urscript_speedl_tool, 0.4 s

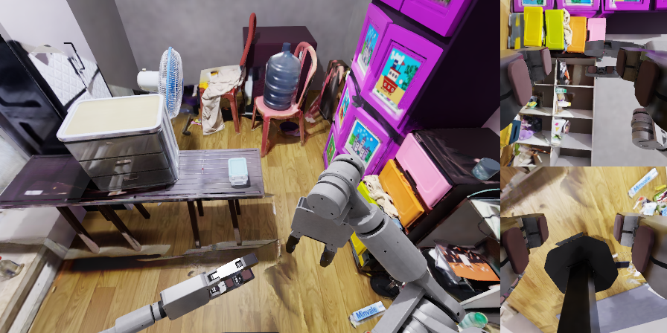R 198 808 347, -1 100 2, 90 1 -43, 101. L 7 806 301, 89 10 44, 10 -99 1, 102. Base. Camera 942, 0 73 69, 100 0 0

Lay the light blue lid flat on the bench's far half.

speedl(in_tool([0.000, 0.000, 0.000, 0.00, 0.00, 0.00]), a=5) # right
rq_move(0) # right
speedl(in_tool([0.000, 0.000, 0.000, 0.00, 0.00, 0.00]), a=5) # left
rq_move(0) # left
set_base([0.039, -0.002, 0.034])
